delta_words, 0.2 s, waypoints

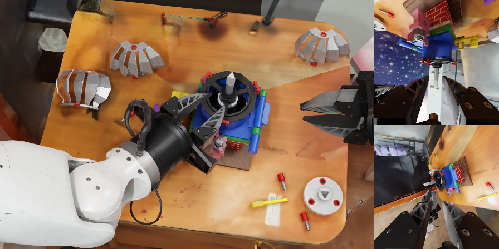R 177 682 304, -81 50 30, 37 84 -40, 23. L 40 736 346, 63 29 72, -75 1 66, 29. Camera 924, 0 92 39, 100 0 0

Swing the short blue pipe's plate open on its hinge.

R left 7 up 9 away 5 tipaway 2 ccw 3 tipright 2 close 1 L left 6 up 9 near 11 tipnear 3 ccw 1 tipleft 1 open 1
